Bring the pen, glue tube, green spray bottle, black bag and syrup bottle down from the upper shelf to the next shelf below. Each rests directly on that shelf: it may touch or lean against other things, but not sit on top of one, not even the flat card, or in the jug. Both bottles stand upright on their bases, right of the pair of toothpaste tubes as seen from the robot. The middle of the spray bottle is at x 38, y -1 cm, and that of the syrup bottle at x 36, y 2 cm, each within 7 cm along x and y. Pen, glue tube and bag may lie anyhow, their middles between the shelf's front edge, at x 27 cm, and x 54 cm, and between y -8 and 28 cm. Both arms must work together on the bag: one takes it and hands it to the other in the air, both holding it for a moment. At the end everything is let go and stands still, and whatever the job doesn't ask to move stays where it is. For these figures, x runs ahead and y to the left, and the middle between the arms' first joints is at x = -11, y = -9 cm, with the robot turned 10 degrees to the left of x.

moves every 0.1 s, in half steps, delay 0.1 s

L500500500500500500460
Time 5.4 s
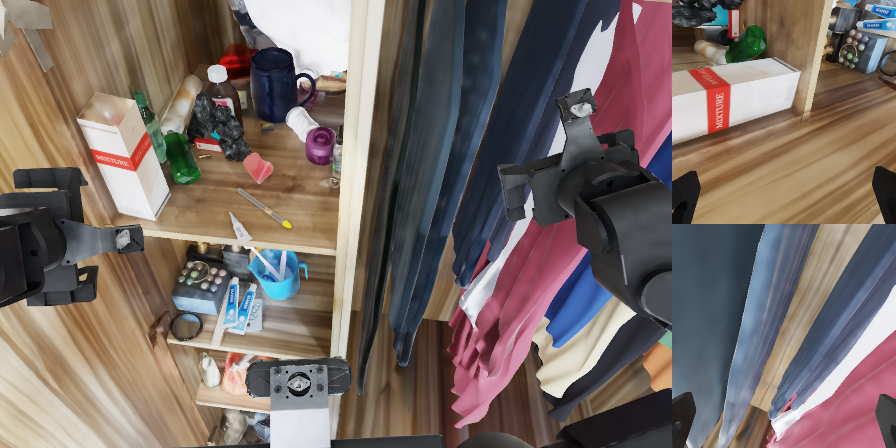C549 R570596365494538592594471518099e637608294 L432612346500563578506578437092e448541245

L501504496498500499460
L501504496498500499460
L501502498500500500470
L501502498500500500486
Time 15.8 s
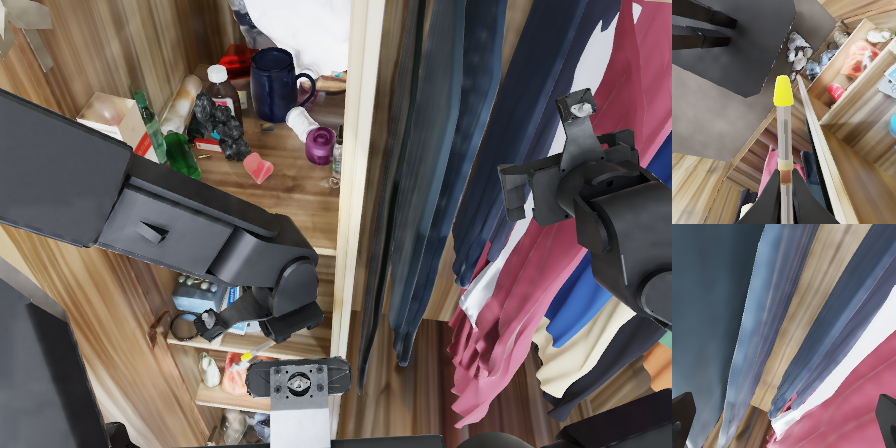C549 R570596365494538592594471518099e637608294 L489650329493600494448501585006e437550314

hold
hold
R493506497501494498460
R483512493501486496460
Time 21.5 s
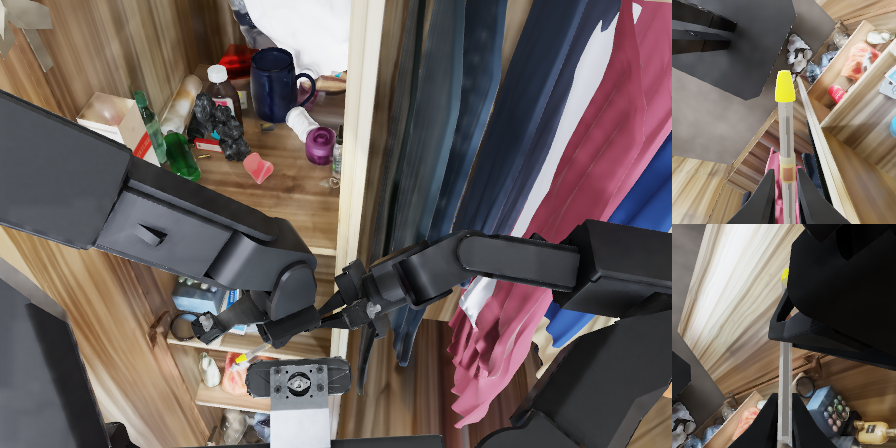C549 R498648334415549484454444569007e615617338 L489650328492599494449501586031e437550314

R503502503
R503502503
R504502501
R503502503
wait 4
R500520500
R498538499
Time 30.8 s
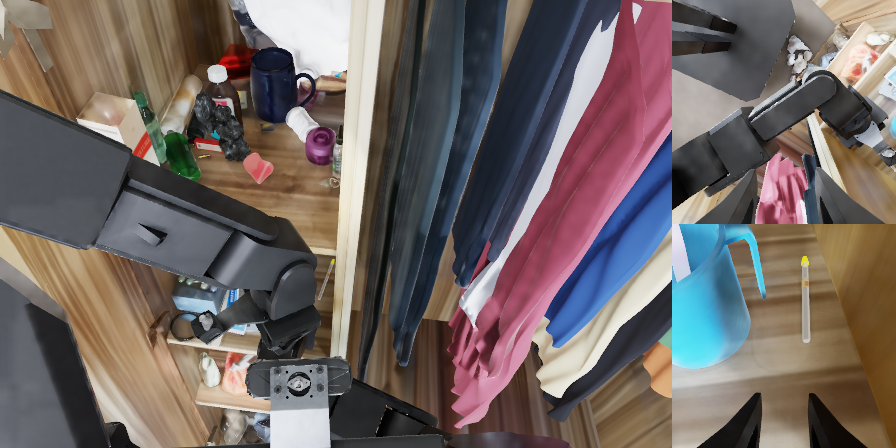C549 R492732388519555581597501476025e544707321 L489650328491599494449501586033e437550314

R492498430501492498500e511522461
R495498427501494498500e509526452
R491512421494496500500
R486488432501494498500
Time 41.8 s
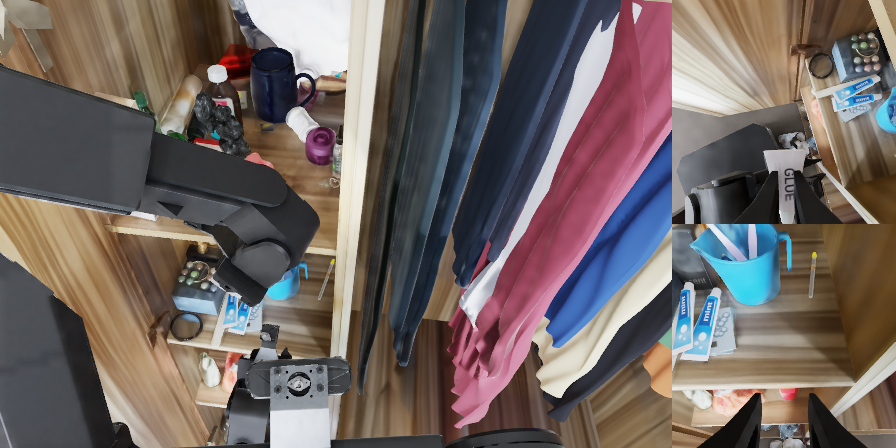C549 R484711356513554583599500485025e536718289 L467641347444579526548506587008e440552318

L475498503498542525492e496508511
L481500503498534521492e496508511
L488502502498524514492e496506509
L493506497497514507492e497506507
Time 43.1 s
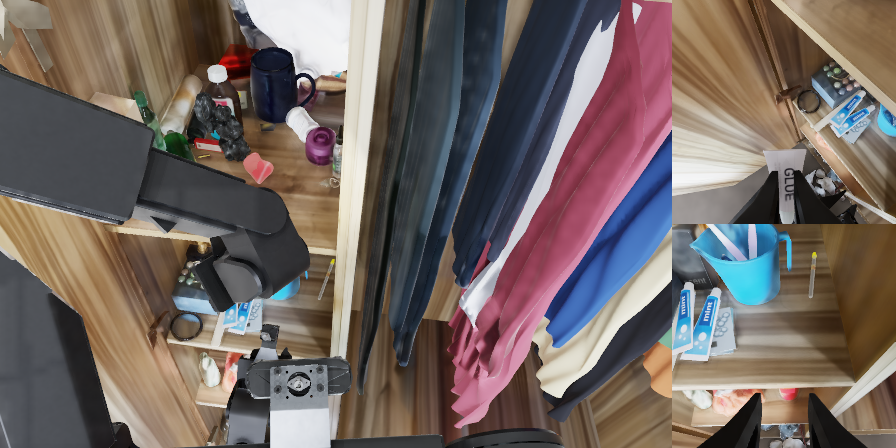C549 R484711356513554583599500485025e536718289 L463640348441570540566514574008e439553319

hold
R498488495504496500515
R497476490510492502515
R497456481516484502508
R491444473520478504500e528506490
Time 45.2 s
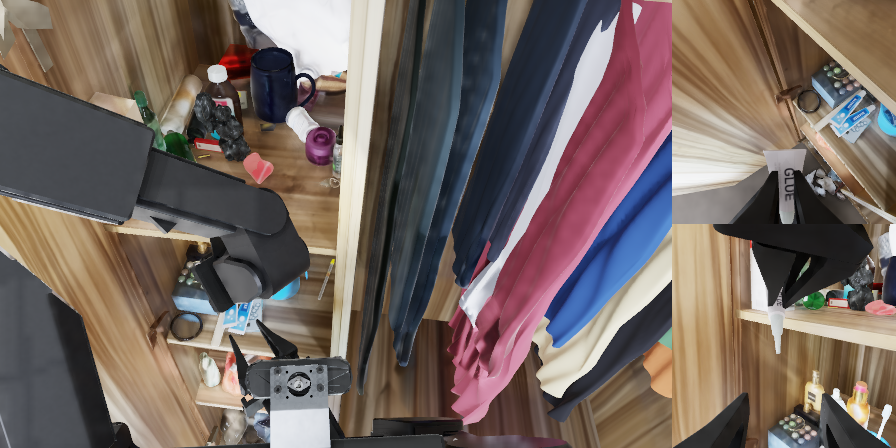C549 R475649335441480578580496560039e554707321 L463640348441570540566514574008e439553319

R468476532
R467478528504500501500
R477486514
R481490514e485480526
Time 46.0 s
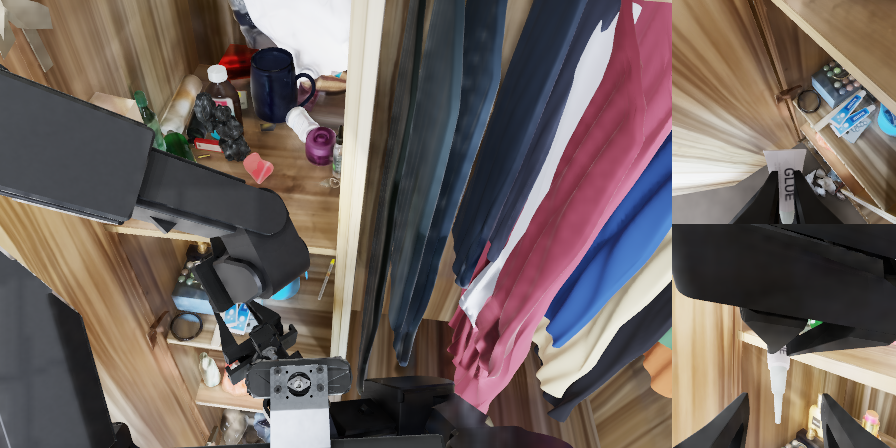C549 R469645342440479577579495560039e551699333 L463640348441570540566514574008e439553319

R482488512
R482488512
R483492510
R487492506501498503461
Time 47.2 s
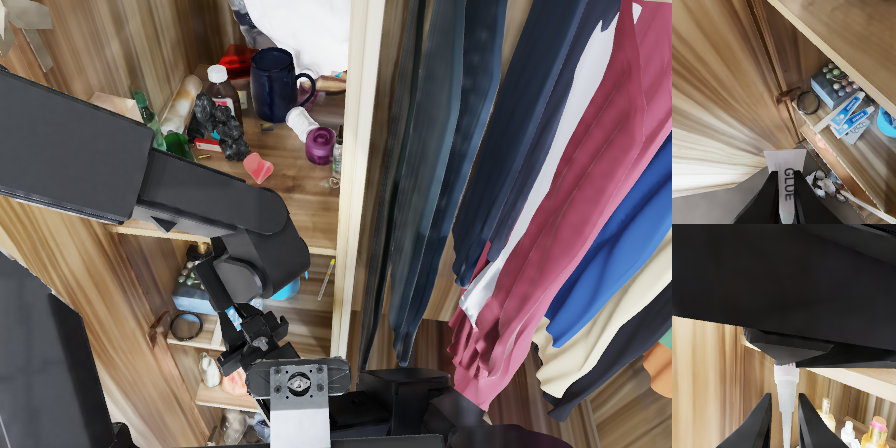C549 R466644345439478576579495561014e549697335 L463639349441570540566514574008e439553319

R497496501
R497496501
R497496501
R497496501
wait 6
L501502498498500499540
L501504498498500499540
L499500502500498500540
R500504496 L499500502500498500540
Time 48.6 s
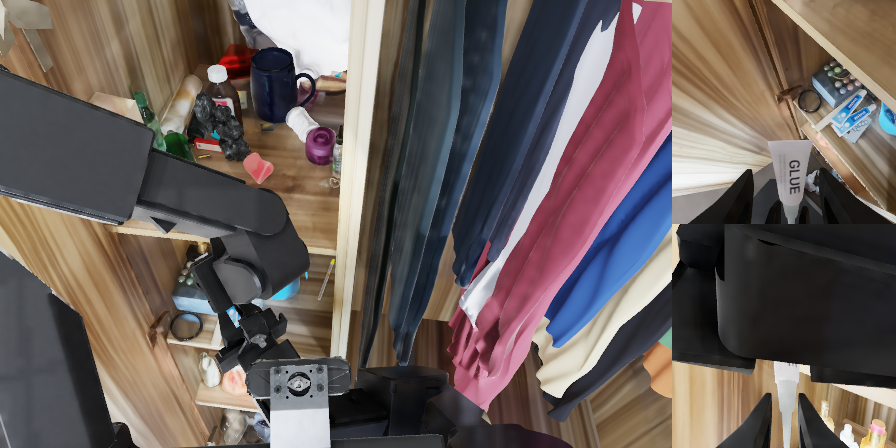C549 R466643345440477577579495561014e548697335 L463640348441571539566515573058e439553319

R500504496 L501498503501500498540
R500504496 L501498503501500498531
R501504498 L501498503502500501514
hold
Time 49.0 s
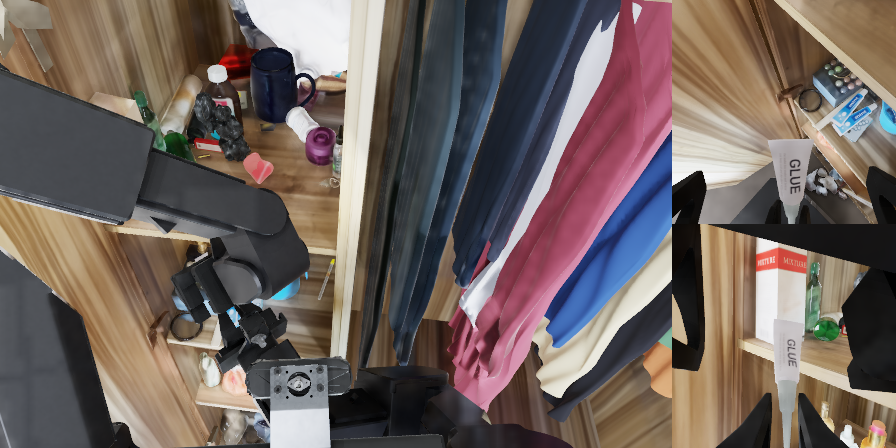C549 R466643345440477577579495561014e548697335 L463640348441571539566515573095e439553319

hold
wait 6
R492516503
R486530509
R479562515496504494490
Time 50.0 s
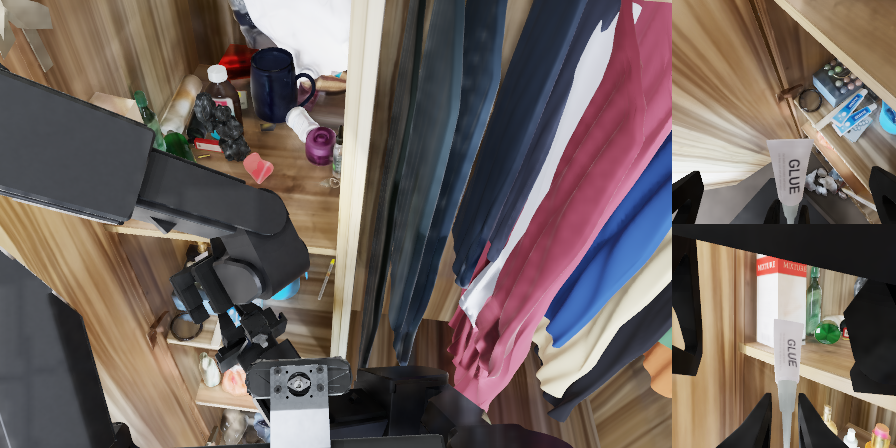C549 R465645346440475576579497561014e549698334 L463640348441571539566514573095e439553319

R480582522493506491490
R485580522491506490490
R499576519487510488490
R509582516483512489490
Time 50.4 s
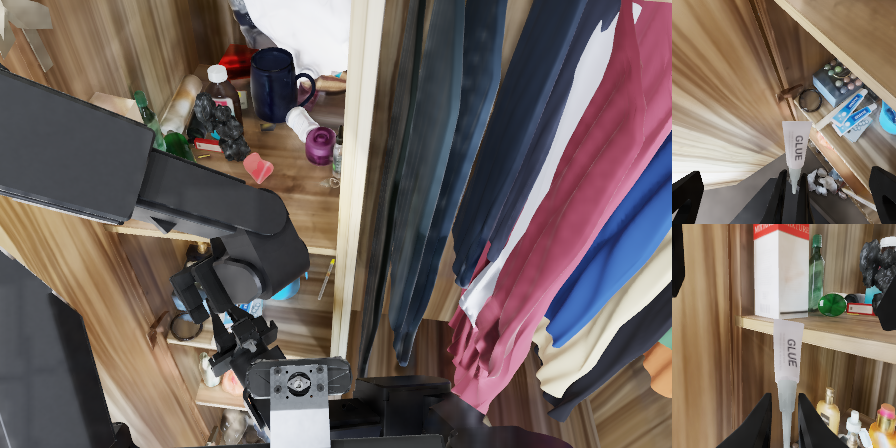C549 R462656349442481579581498559014e550701331 L463640348441571539566514573095e439553319

R513588516481512488490
R515590517479514487490
R516586515479514487490
R516584515481514488490e512516475
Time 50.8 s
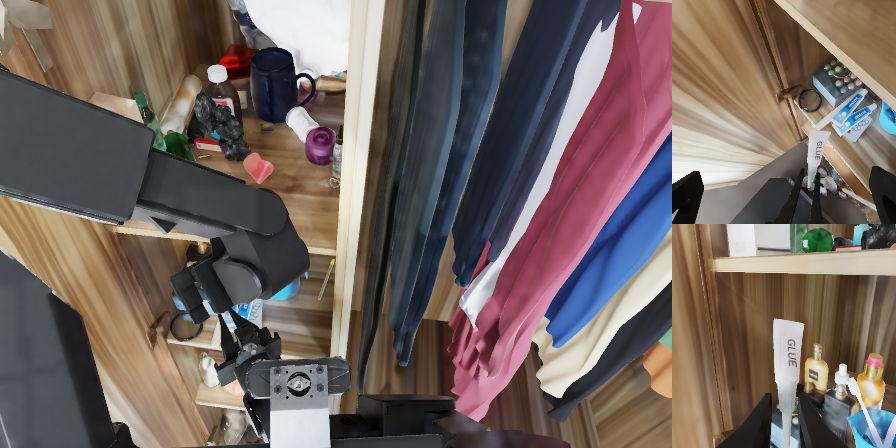C549 R464672351448497585585502552014e552705325 L463640348441571539566514573095e439553319

R520584519481516488490
R519584518481514488490
R518588514478514489490
R521584517479514487490
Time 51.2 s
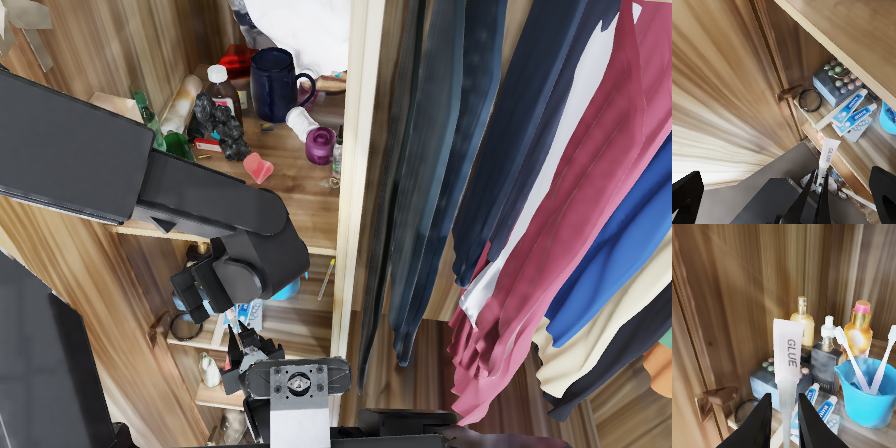C549 R467686354456511589590504544014e553708320 L463640348441571539566514573095e439553319

R522584520479516487490
R525584519481516488490
R522586515479514487490
R522582515481514488490
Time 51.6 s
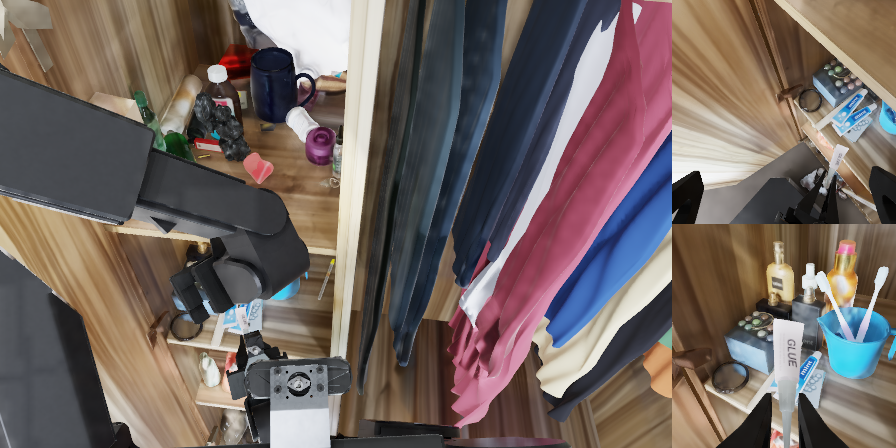C549 R471703357467529590594503534014e554710315 L463640348441571539566514574095e439553319

R523582518480516490490
R520580521480516490490
R516578524482514491490
R514570525484514491490
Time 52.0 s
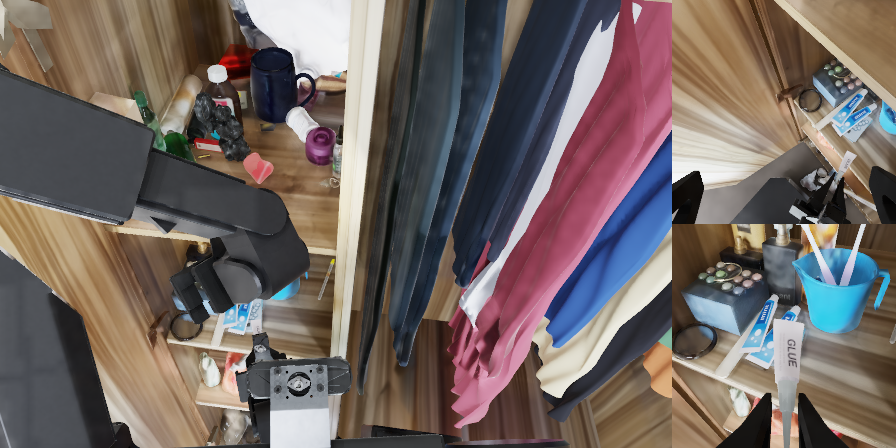C549 R475719362478542588597501524014e553712313 L463640348441571539566514574095e439553319

R508562533487514495490
R502556544491514496490
R504548545493512495490
R500544549497510497490
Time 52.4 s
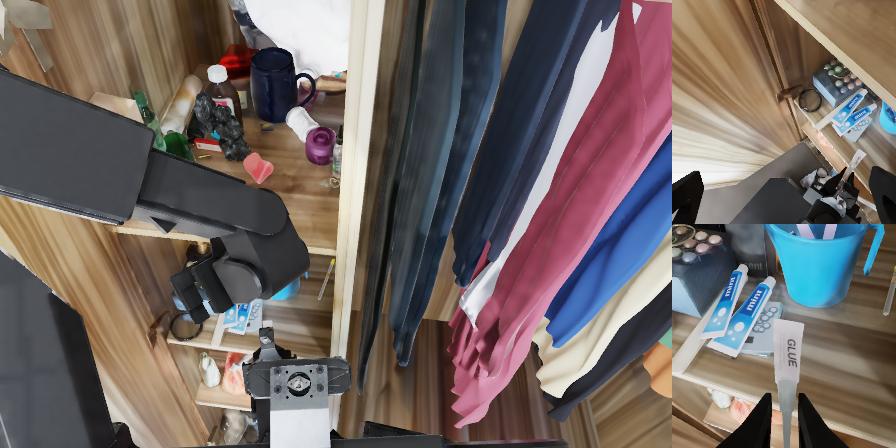C549 R477730369486548587599500516014e551712312 L463640348441571539566514574095e439553319

R500536558498512499490
R501530552498512499490
R498528542501508498490
R496528537
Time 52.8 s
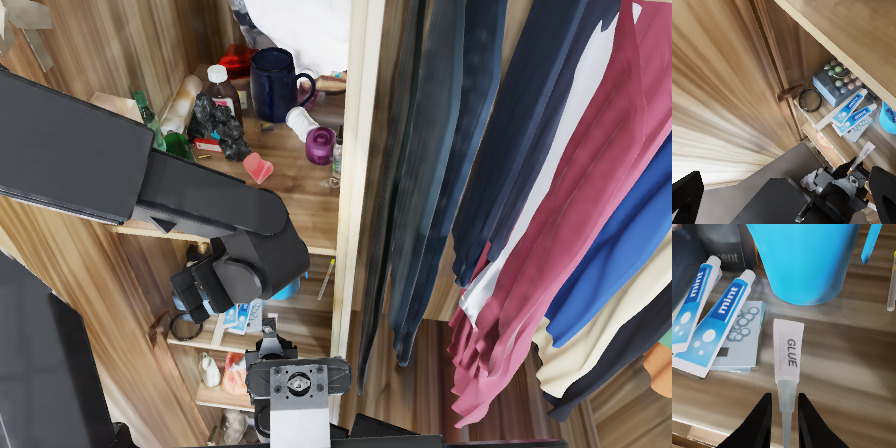C549 R477737378491548587599500510014e548712311 L463640348441571539566514574095e439553319

R498524532498504499490
R498516527
R496506522
R493504517e489492517
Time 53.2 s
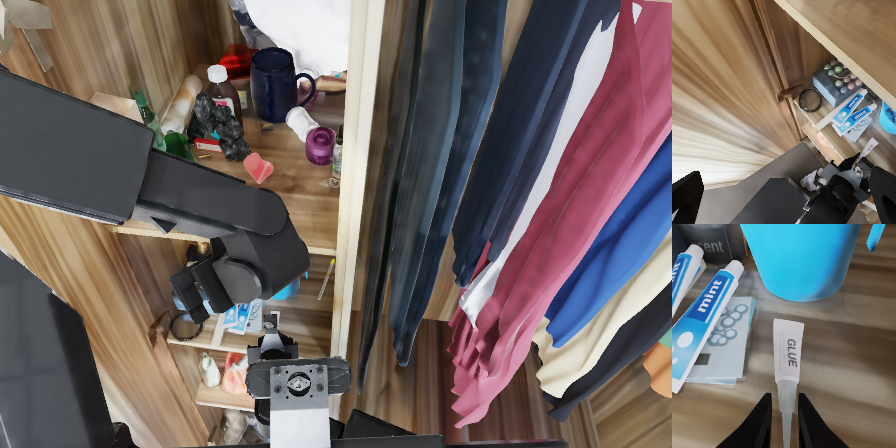C549 R478741381492550586600501509014e546712312 L463640348441571539566514574095e439553319

R494506515e491492518
R493502517
R494508510
R492510510501500498490
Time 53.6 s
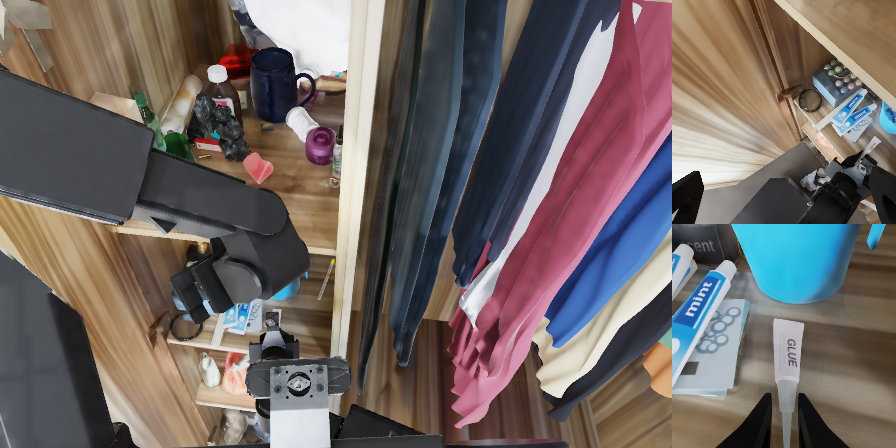C549 R478743383493549587600500508014e545711313 L463640348441571539566514574095e439553319

R490510509
R491504507499502502514
R496498505499502502513
R495498502500500500511
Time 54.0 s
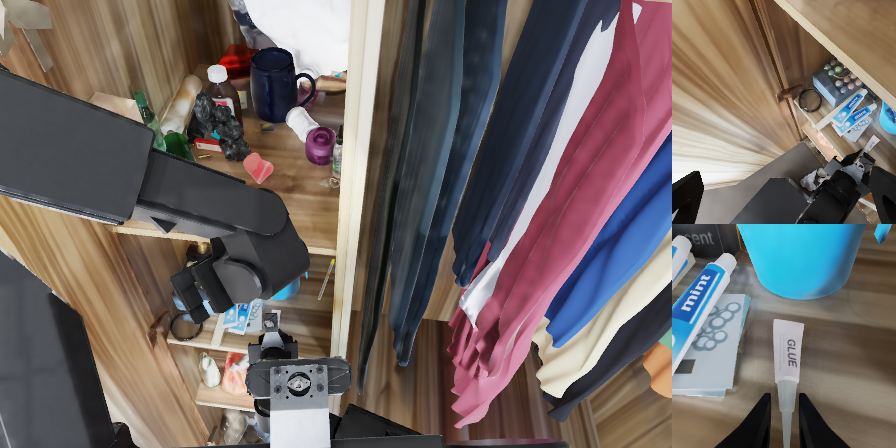C549 R477744384493549587600500508025e545711313 L463640348441571539566514574095e439553319

R493498501
R493498501
R493496501
R493496501
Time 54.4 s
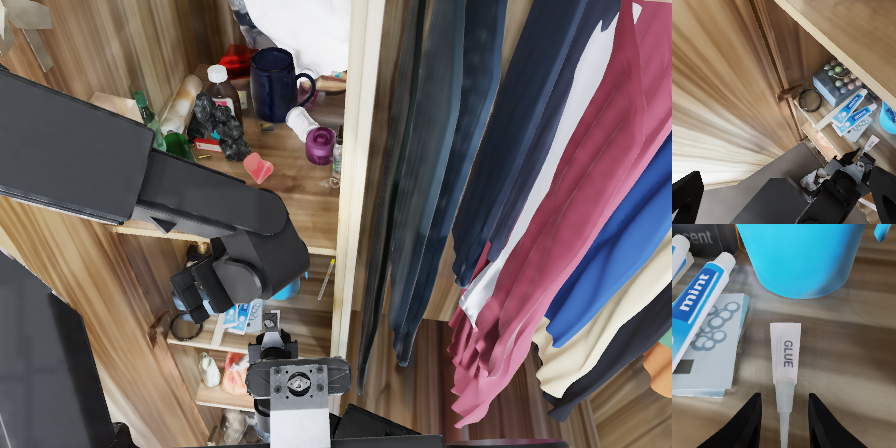C549 R477744384493549587600500508025e544711313 L463640348441571539566514574095e439553319

R497496503
R499498504
R499498504
hold
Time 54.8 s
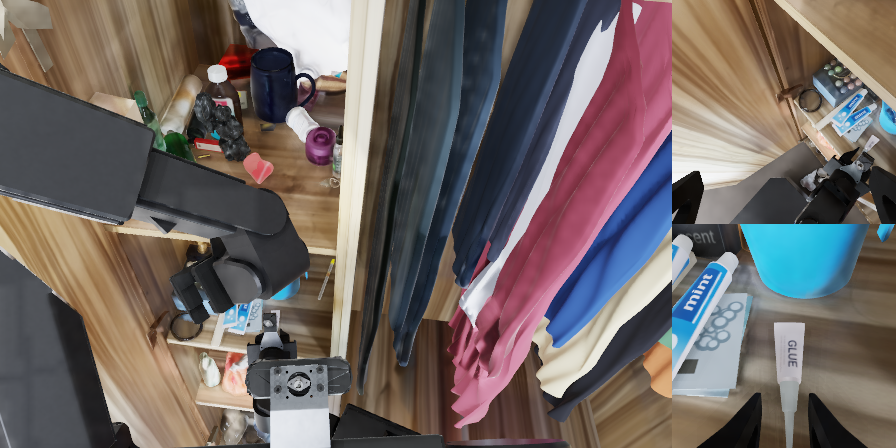C549 R477744384493549587600499508025e544711313 L463640348441571539566514574095e439553319

hold
R500482489
R502468479
R497446454503494503500
R500436431504488501500
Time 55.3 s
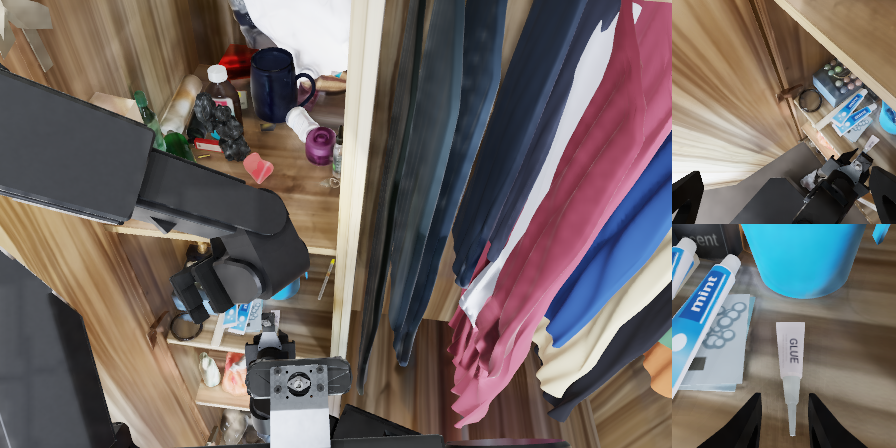C549 R475739380494551586600500507025e545711313 L463640348441571539566514574095e439553319

R508448426504486501500
R507462429504486501500
R504464431502486501500
R504480452500490500500
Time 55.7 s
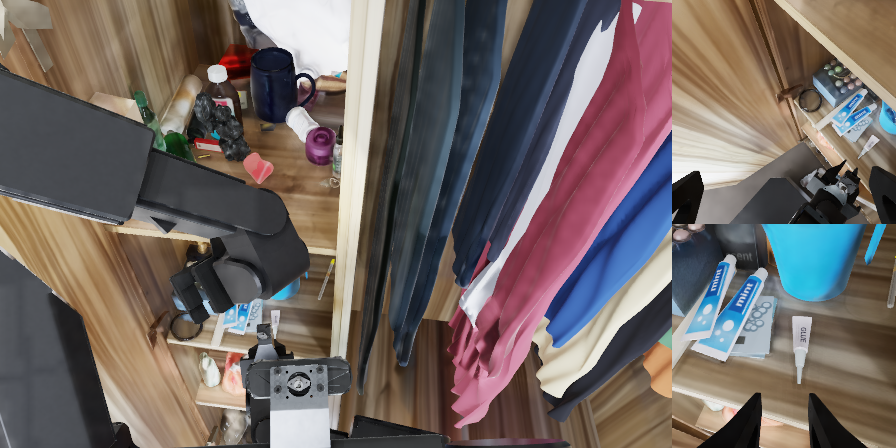C549 R475729365485549586599500517025e549710315 L463640348441571539566514574095e439553319

R507456460500492500500
R510424454500494500500
R499408465505492504500e506502496
R501420477e500516468
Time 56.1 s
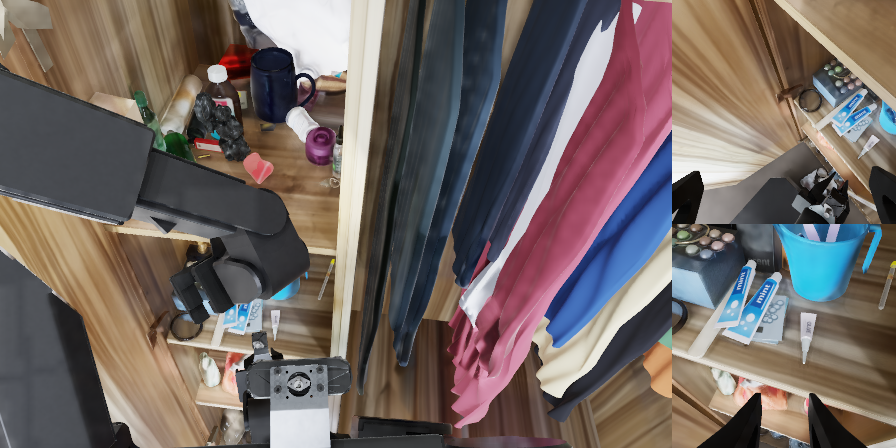C549 R474715360482547587598497522025e550710317 L463640348441571539566514574095e439553319

R511470483494504504500
R499490487496500505500
R499500493
R500500494
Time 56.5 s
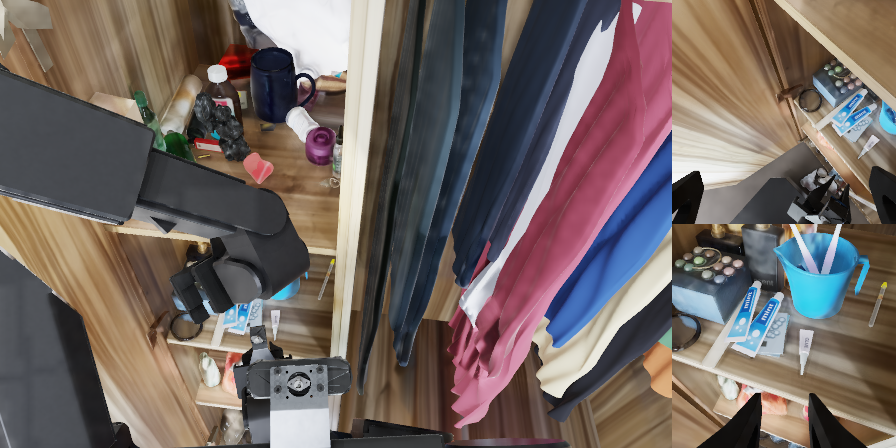C549 R476711358483548586598498520025e550711315 L463640348441571539566514574095e439553319

R500500494
R500500494
R500502494
R500502494
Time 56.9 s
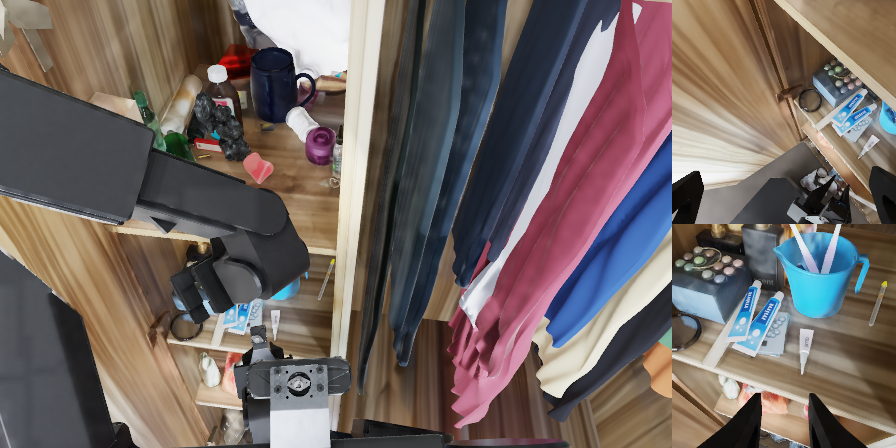C549 R476712358483549586598499520025e550711314 L463640348441571539566514574095e439553319

hold
hold
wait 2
L500502500499494497500e500500500
L501506503497482492500e502500501
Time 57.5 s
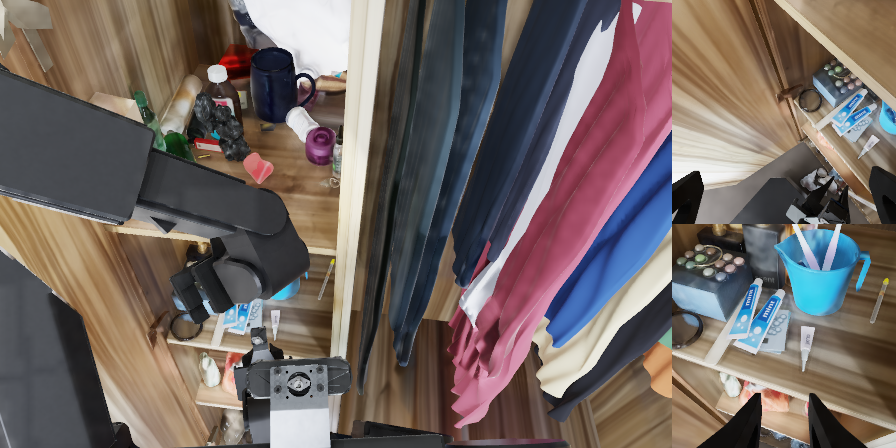C549 R476712357483549586598499520025e550711314 L463640348441571539566514574095e440553319

L503508503494466487500e507498499
L506508513497448480500e512496496
L514506525500434474500e517494494
L519500540503424471500e523492492
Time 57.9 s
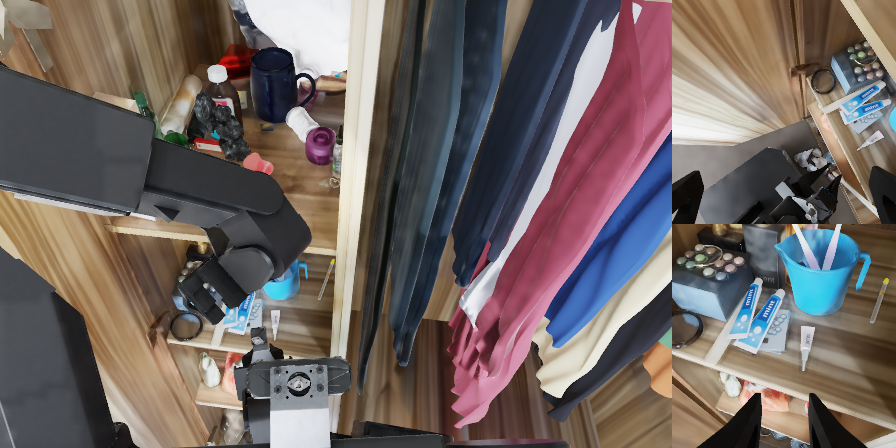C549 R476712357483549585598499520025e550711314 L466643348445583509532510594095e441552319

L525494562512416466500e525492493
L524484585518410462500e525492493
L519472609525406460500e525492491
L507458632533404461500e527494491
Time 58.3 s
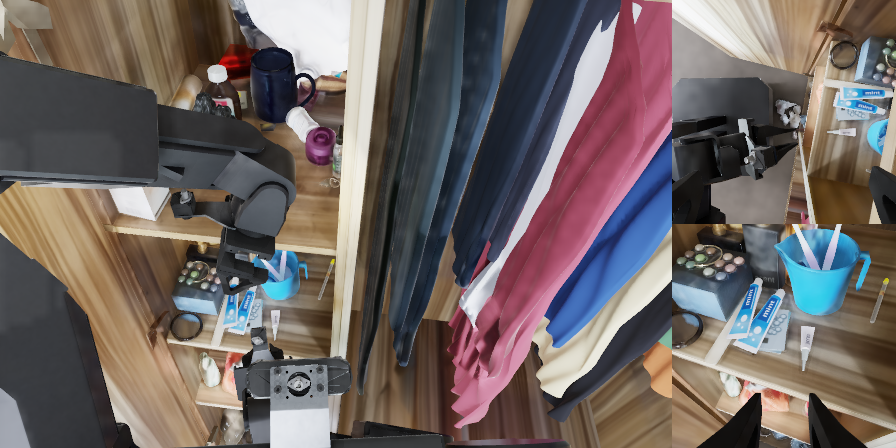C549 R476712357483549585598500520025e550711314 L472642363474596490466501594095e446551318

L493442646538408464500e527494491
L474426656546412467500e525494493
L460412654549418470500e523494492
L446400640545426473500e520496493
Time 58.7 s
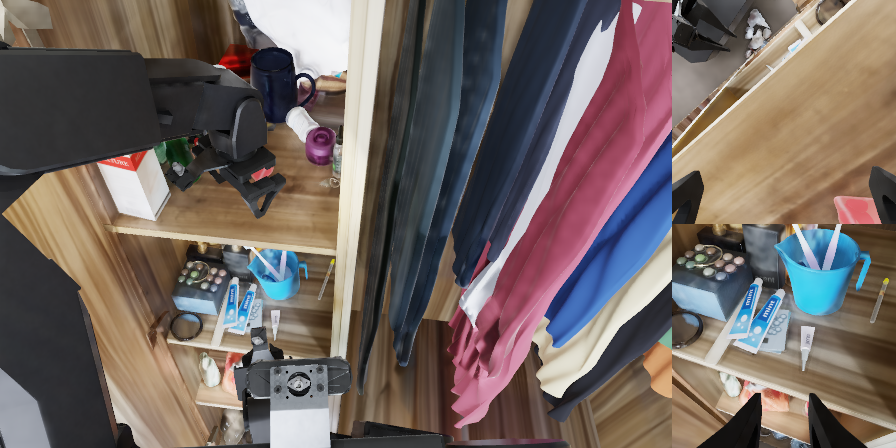C549 R476712357483549585598500520025e550711314 L469631389500600507420496560095e449551317

L437396624546436477500e520496493
L437398604544444481500e518496492
L443408578536456486500e516496493
L454428555525470491500e512498496
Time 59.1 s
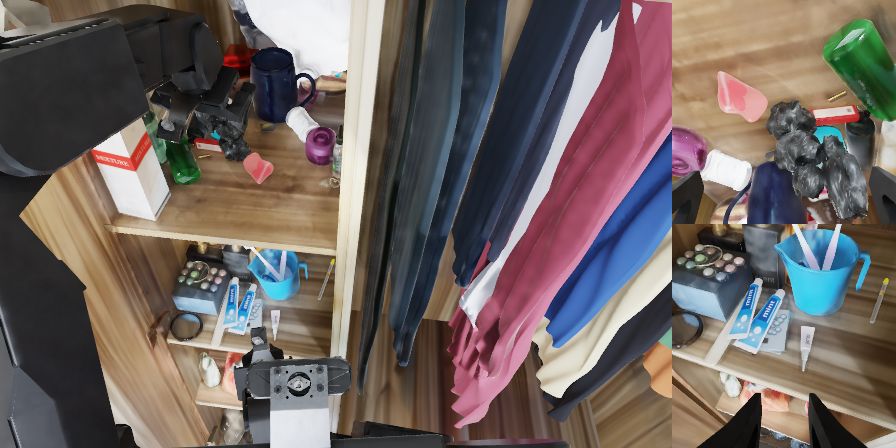C549 R476712357483549586598499520025e550711314 L457612411507592538402500519095e452550316

L472452532517482494500e510500497
L488476514509492499500e506498496
L501488503
L504492501
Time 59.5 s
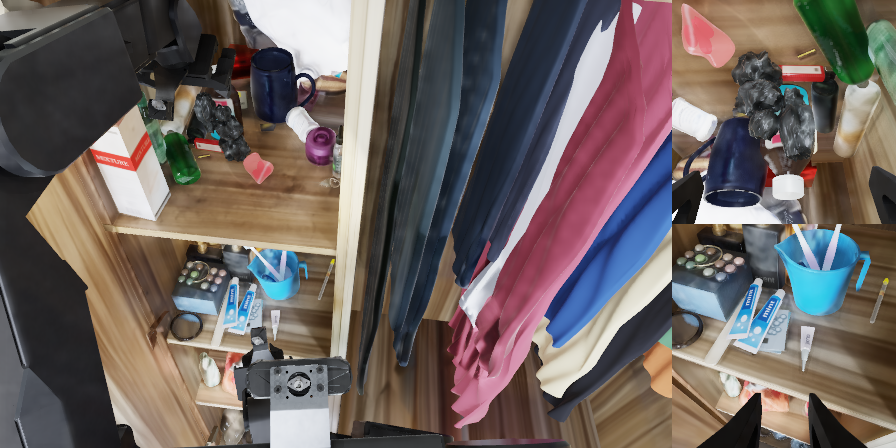C549 R476712357483549586598499520025e550711314 L454608414506590543401500513095e453550316

L504494501
L504492501
L504494501
L502494501
L500494500
L500496500
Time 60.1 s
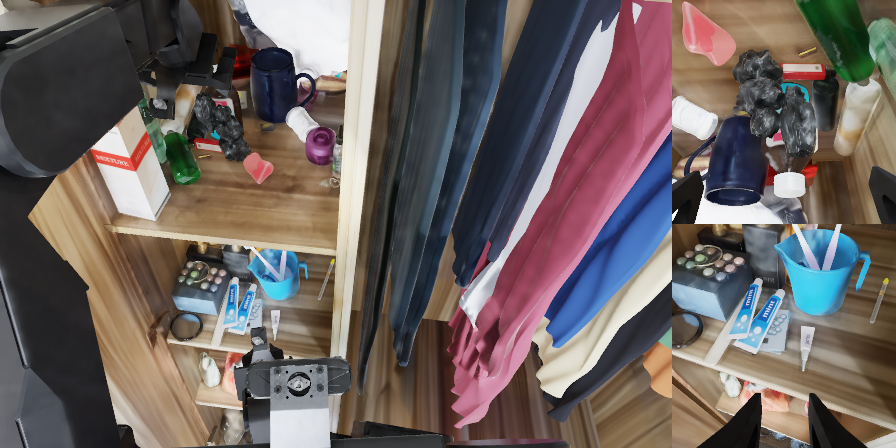C549 R476712357483549586598499520025e550711314 L454608414506590543401500513095e453550316

hold
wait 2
L503538525499504502500e499518530
L510612566499510502500e497556583
L511650574496512500500e495574604
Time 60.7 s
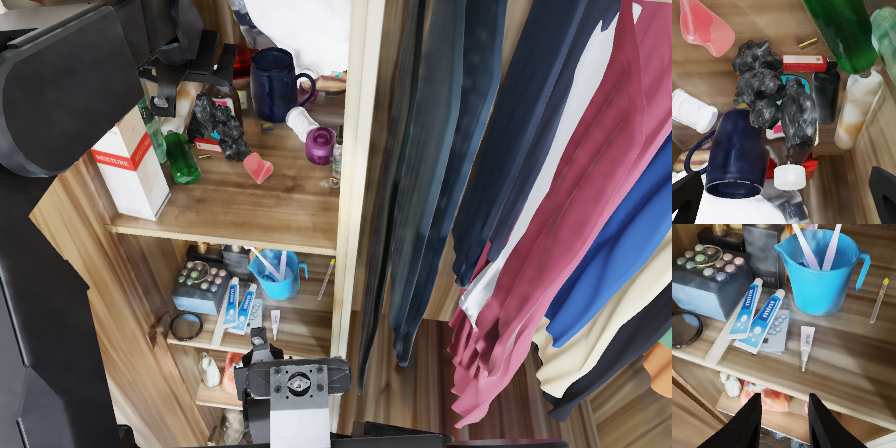C549 R476712357483549586598499520025e550711314 L454616422507588546401499516095e453554321

L510616534489506500500e497552568
L506534507
L507476503
L506484502
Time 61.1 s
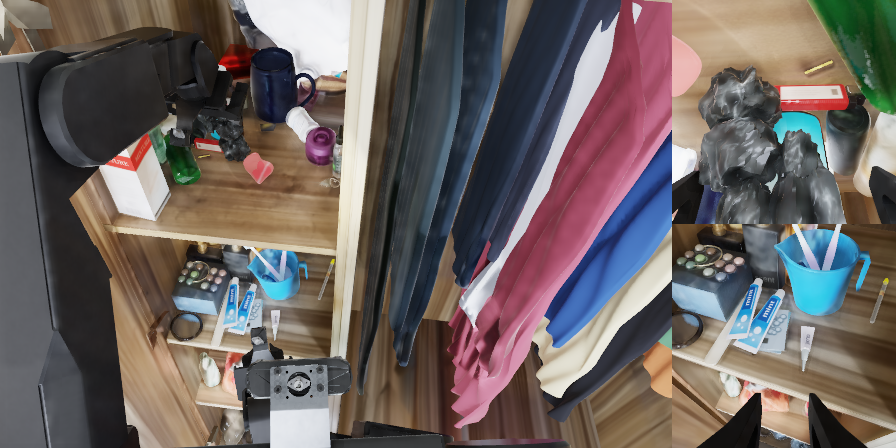C549 R476712357483549586598499520025e550711314 L455626424507590543401500517095e453560330

hold
L504504500
L503504499
hold
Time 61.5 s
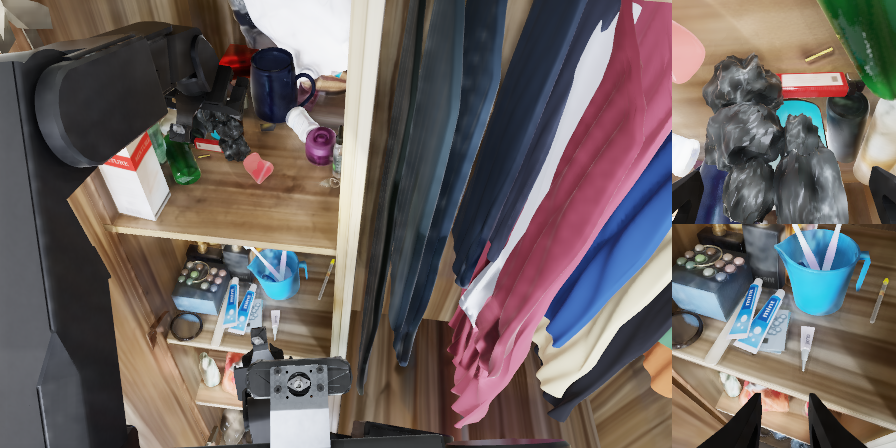C549 R476712357483549586598499520025e550711314 L455626424507590543402500518095e453560329

hold
hold
L500502500500500500460
L500502500500500500460
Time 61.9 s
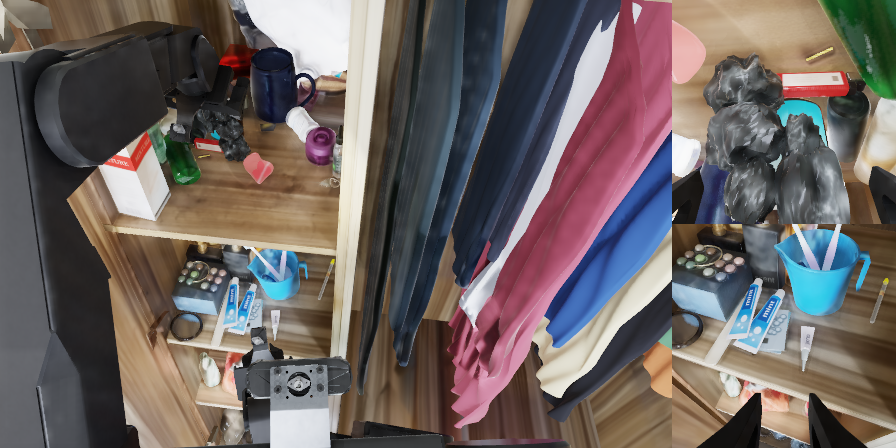C549 R476712357483549586598499520025e550711314 L456626424507590543402500518081e453560329

L500500500500500500460
L500500500500500500460
L500500500500500500460
L500500500500500500460
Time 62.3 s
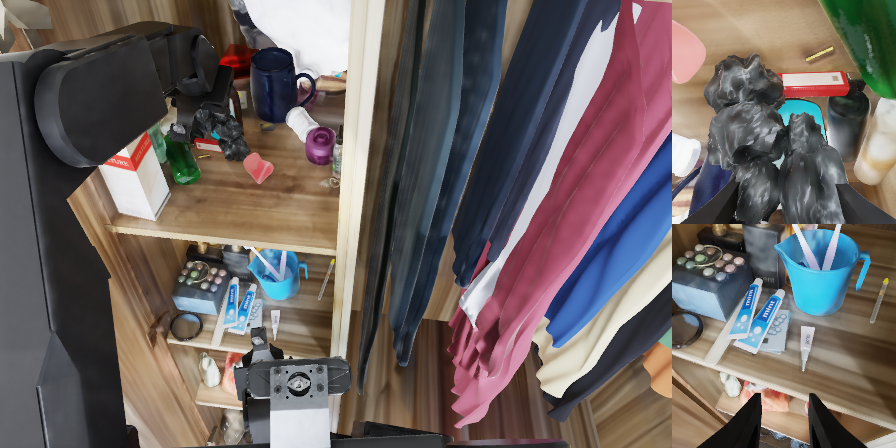C549 R476712357483549586598499520025e550711314 L456626424507590543402499518041e453560329

L500500500500500500460
L500500500500500500460
L500500500500500500460
L496454488
L494406476
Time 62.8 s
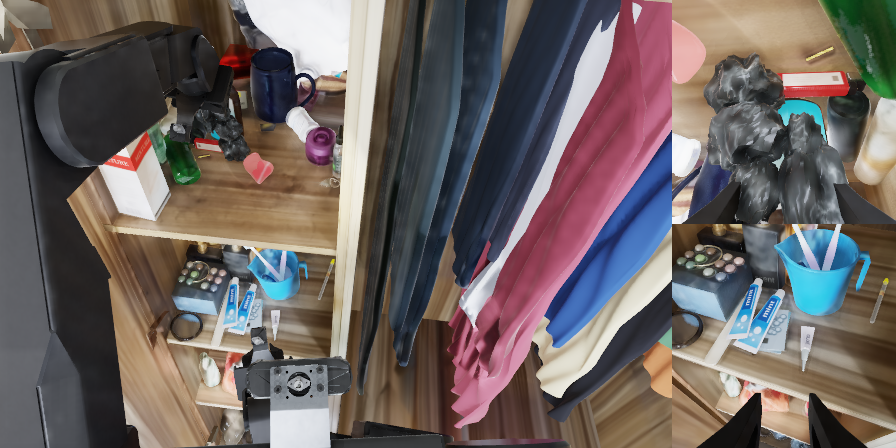C549 R476712357483549586598499520025e550711314 L455623422507592540402499518041e452558327

L496414488e476472464
L500448504510500497490e477486482
L499498502500500494490
L494514500
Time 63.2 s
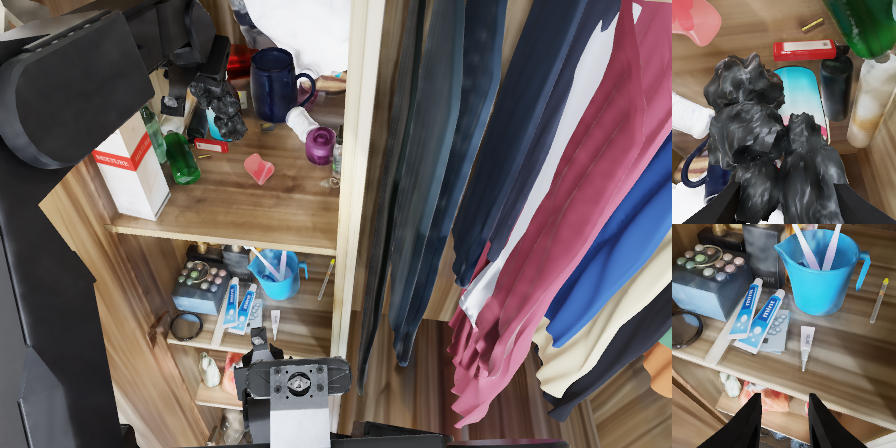C549 R476712357483549586598499520025e550711314 L456612422506589545402497519041e451555324

L494512500
L494510498
L494506498
L496504499
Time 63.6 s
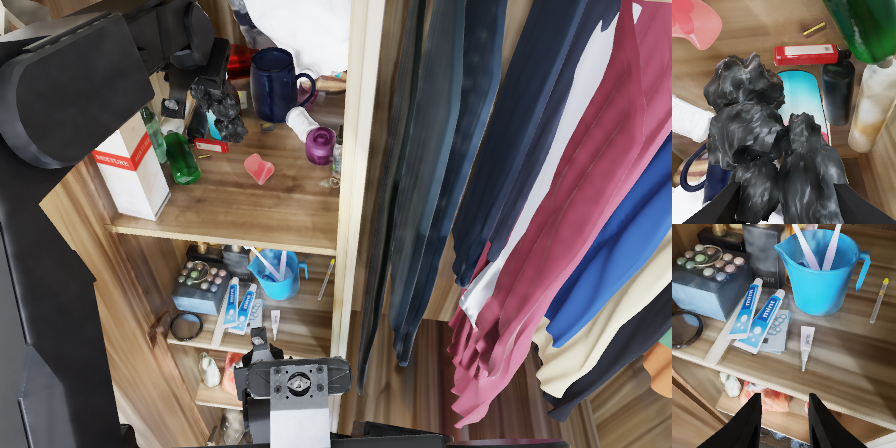C549 R476712357483549586598499520025e550711314 L456613422507590544402499519041e451555324

hold
hold
L502502494497502501490e499498497
L518502477499508504490e500490485
L540502454498518510490e500478468
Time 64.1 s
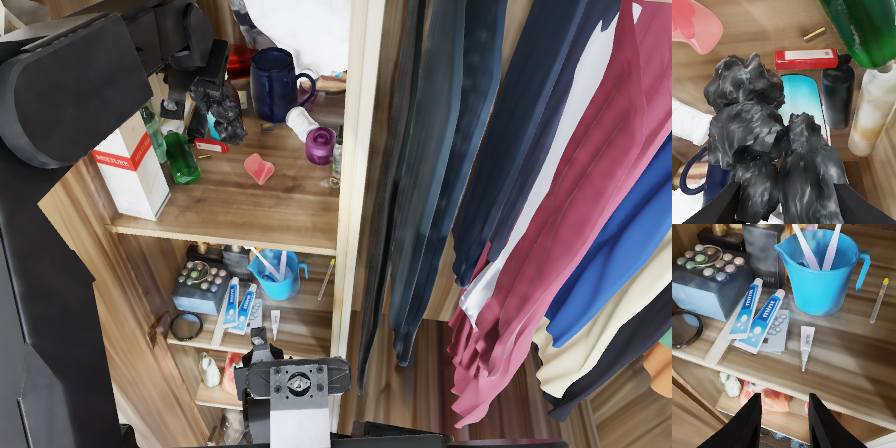C549 R476712357483549586598499520025e550711314 L456615421507590543402499520041e450554322

L563500424496530516490e504464448
L584492402497540518490e504456431
L589500381497548525490e506454421
L595510361496554526490e506456414
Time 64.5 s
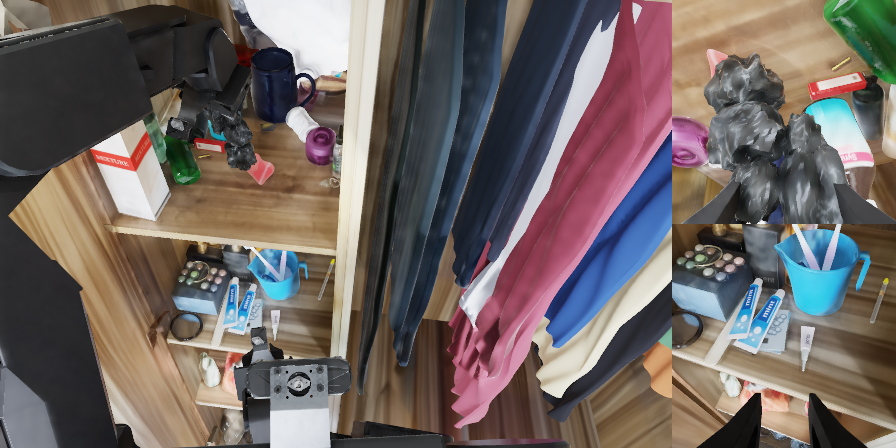C549 R476712357483549586598499520025e550711314 L471616401504592538413484547041e450547310

L585516349498556532490e507458408
L574520342499558534490e506464405
L559526343498558536490e505470407
L543530351500556537490e505476413
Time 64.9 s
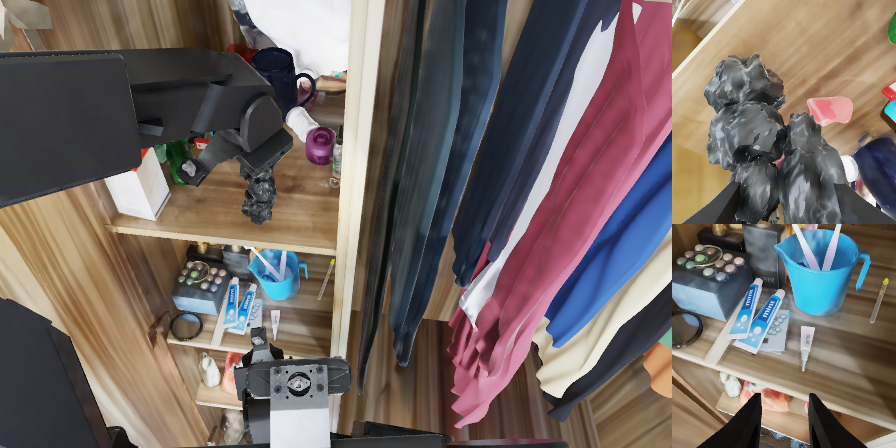C549 R476712357483549586598499520025e550711314 L482619376498593538439469573041e450541296

L528530367504550534490e506482421
L518528386501542529490e506486431
L506522414503532525490e506492447
L505512450502520516490e507496466
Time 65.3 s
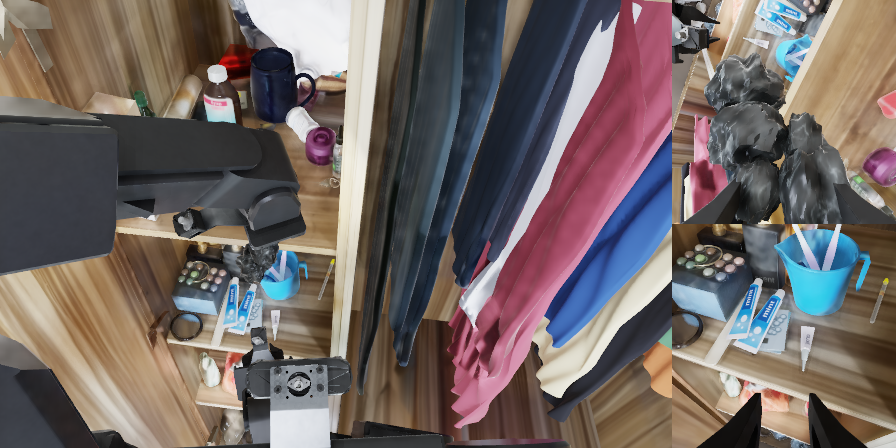C549 R476712357483549586598499520025e550711314 L485625354492591540469459586041e450538284

L504504478503510510490e507498483
L506496496505506504490
L505496498503504503490
L505496498
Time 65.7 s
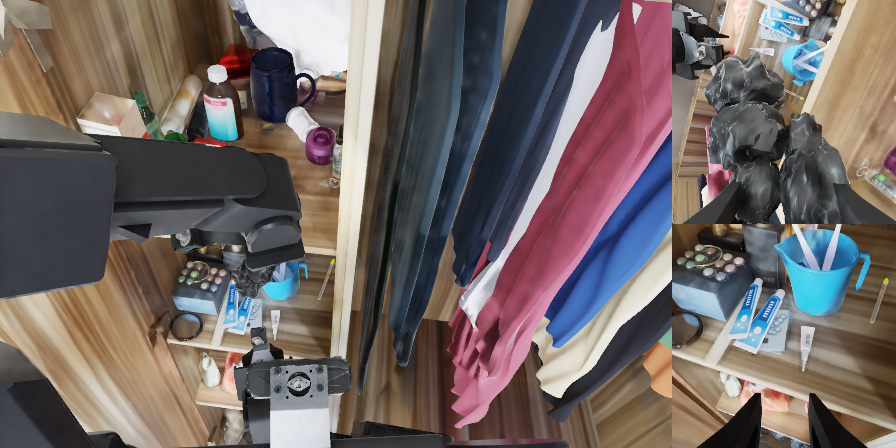C549 R476712357483549586598499520025e550711314 L485626351490591540473459587041e450538281

L504496500
L504496500
L504496500
L503496499
hold
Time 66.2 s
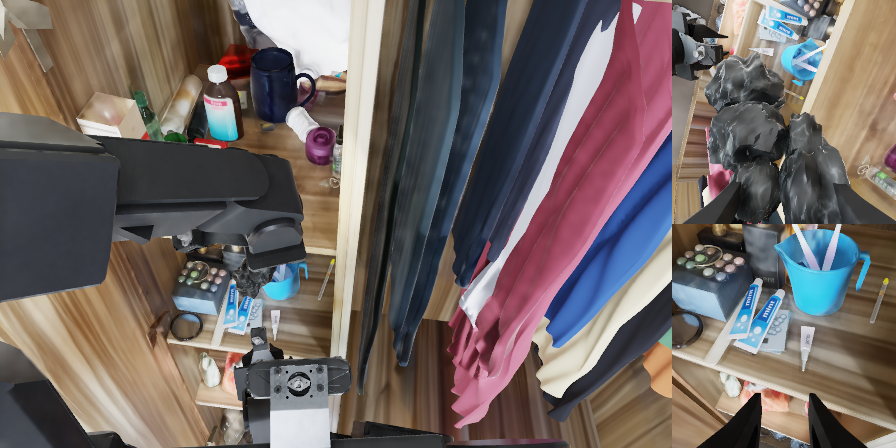C549 R476712357483549586598499520025e550711314 L486625351490591541474458587041e451538281

hold
hold
hold
R501486496505498504540
R504470491511498509540
